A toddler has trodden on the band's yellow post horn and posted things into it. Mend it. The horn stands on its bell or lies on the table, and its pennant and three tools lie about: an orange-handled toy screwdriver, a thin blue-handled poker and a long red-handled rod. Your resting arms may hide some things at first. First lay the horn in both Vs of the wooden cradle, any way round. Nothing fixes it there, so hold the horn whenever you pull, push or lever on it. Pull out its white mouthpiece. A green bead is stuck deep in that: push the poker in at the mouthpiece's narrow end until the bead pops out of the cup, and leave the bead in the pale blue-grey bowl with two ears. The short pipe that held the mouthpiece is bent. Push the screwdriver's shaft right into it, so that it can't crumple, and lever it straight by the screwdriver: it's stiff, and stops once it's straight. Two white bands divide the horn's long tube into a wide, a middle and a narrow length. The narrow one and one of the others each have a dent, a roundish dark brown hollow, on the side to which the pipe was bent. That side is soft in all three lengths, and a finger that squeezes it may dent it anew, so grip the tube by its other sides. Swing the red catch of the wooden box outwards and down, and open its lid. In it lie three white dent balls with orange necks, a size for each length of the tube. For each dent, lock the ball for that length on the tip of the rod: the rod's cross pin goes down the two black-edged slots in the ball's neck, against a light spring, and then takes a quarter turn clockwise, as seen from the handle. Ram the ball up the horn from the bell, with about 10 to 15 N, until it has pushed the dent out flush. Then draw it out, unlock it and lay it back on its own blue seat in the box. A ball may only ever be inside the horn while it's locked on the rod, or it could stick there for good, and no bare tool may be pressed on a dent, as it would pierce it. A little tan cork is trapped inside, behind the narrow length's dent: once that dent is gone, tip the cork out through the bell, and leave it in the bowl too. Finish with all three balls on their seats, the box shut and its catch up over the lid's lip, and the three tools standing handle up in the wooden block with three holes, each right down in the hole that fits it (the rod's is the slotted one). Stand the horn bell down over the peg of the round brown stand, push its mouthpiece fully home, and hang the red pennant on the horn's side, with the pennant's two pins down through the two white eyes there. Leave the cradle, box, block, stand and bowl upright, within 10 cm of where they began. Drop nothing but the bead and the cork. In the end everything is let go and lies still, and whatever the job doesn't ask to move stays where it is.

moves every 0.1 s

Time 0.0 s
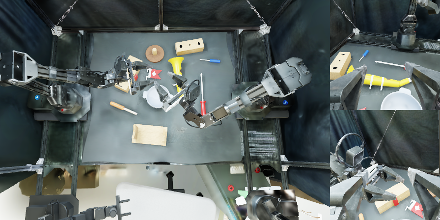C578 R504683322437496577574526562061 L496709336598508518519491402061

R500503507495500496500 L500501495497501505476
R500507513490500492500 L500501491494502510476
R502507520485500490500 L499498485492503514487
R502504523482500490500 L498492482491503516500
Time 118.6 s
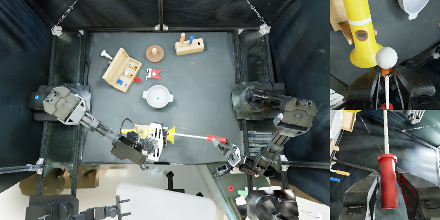C578 R555714266420486558485410458022 L508720273533583544509450586014

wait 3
R499499500
R498499500501500500490
R497500500502500500490
R497500501
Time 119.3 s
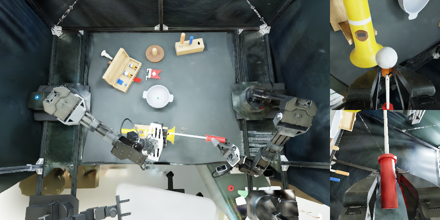C578 R555714267420486558485410458022 L508720273533583544509450586014

R497500500503499499490
R497500500503499499490
R497500500504500500490
R497501501503500500490
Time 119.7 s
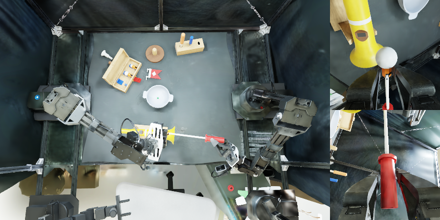C578 R554713266420485558485412456022 L508720273533583544509450586014

R498501501
R499502500
R499502500
R499502500
hold
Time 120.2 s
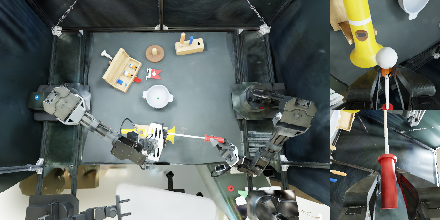C578 R553713266420485557485412455022 L508720273533583544509450586014

hold
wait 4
R497500501
R494501501
R491501502
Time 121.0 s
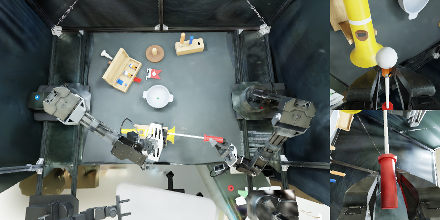C578 R552714267420484557485412454022 L508720273533583544509450586014

R490501502
R493500501
R494501500
R493501500
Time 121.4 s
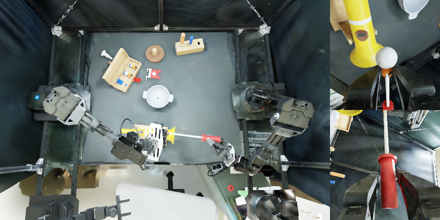C578 R550714267420484557485413454022 L508720273533583544509450586014

R492501500
R495500500
R496500500
R496500501
R496500501
R496500501
R497500500
R497500500 L501501502
R497500500 L501501502
R497501501493501501490 L501501502
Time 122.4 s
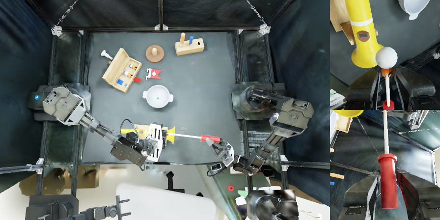C578 R549714267419484557485412454022 L507720272533583544509450586014

R497501501487502501490 L501501502
R497501502481502502490 L501500502
R497500502477503503490 L501500502
R498500502476503503490 L501499502
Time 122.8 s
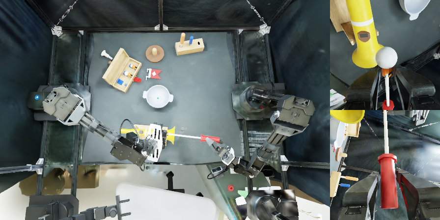C578 R549715267421493560488404473022 L507720272533584544509451586014

R498500502475503503490 L501499502
R497500502475503503490 L501500502
R497500502475503503490 L501499502
R497500501475503503490 L501500502
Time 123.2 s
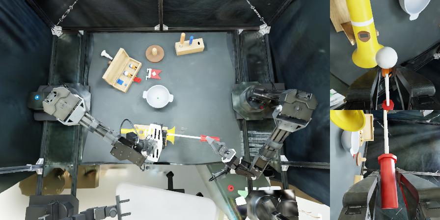C578 R549715267422507562492400501022 L507720272533584544510451586014

R497500501475503503490 L501499502
R498500501475503503490 L501500502
R497499501475503503490 L501499502
R497500501475503503490 L502500503
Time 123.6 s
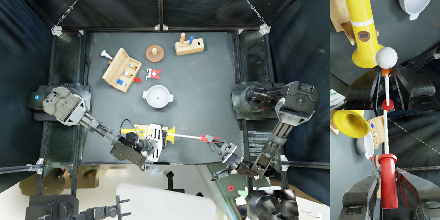C578 R549716267423521560496404528022 L507720272533584544510451586014

R497500501475503503490 L502500503
R497499501475503503490 L501499502
R497500501475502503490 L501499502
R497500500475502503490 L501500502
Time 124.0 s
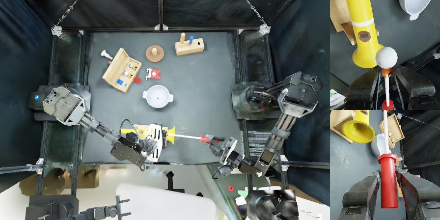C578 R549716266423535554500417555022 L507720272533584544510451586014

R498500500476502503490 L502499503
R498501501477502503490 L502500504
R497500501477502503490 L502500504
R498500501476502503490 L502499504
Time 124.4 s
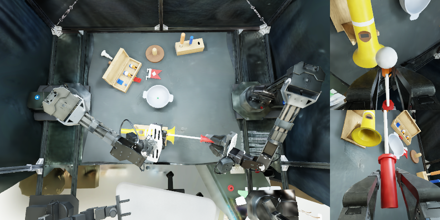C578 R549716266423546544505436576022 L507720272533584544510451586014

R497500501476502503490 L502499504
R498500501480502503490 L502500504
R498500501483502503490 L502499504
R498501501490501502490 L502499504
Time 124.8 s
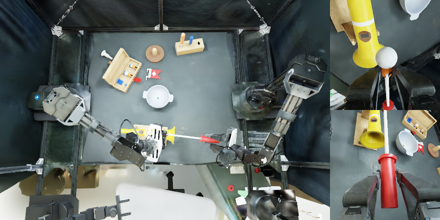C578 R549716265422553534508455589022 L507720272533584544510451586014

R497500501496501501490 L502499504
R501500500 L502500504
R504499500 L502499504
R505499500 L502500504
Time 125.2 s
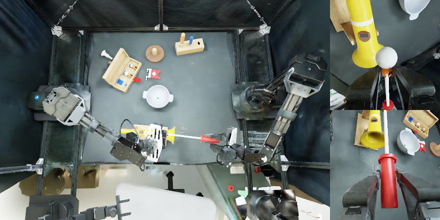C578 R549716266422553534509456590022 L507720272533583544509450586014

R507499499 L501500503
R509499498 L501501502
R509499497
R507499497 L498501500
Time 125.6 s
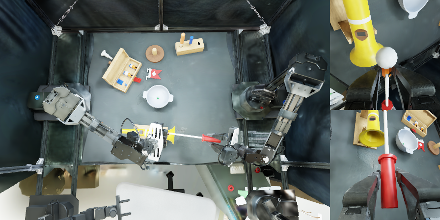C578 R551716266423553535510456589022 L508720273534583544509450586014

R505500497 L498501500
R504500497 L498501499
R504500497 L498501499
R504500497 L498501499
